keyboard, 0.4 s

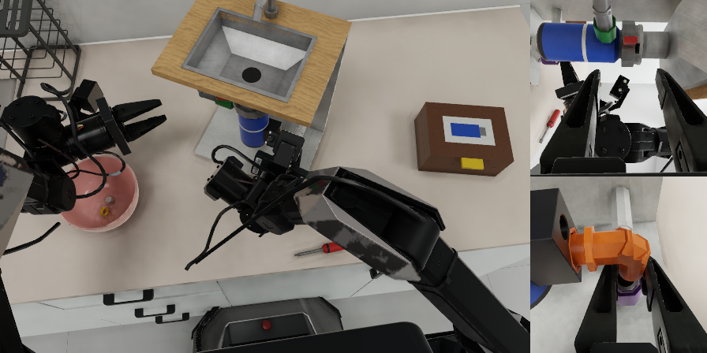R 52 687 368, 35 37 86, 91 8 -41, 17. L -183 570 376, 90 3 44, 2 -100 2, 37. Camera 763, 0 91 42, 100 0 0

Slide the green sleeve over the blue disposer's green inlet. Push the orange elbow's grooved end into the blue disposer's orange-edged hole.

R> a9 r1 w3 x15
